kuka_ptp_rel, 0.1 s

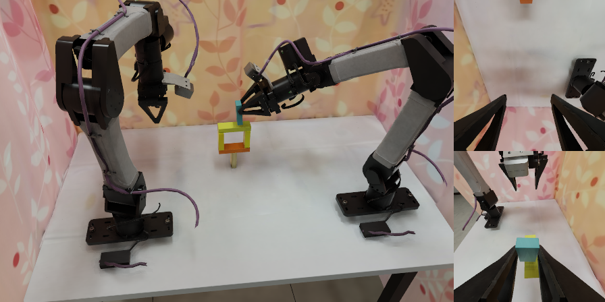R joints 37 80 48 -4 -46 -24, 219 7 204, 1 91 -42, 100 -5 -8, 28. L joints -20 83 82 -89 0 70, 219 230 214, -1 1 -100, -100 1 1, 65. Camera -571 159 731, 76 -11 -64, -14 -99 0

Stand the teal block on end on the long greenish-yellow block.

R: PTP_REL {A1 -0.05, A2 -0.06, A3 -0.31, A4 0.64, A5 0.12, A6 0.37}
R: GRIP(10.6)
L: GRIP(65.9)
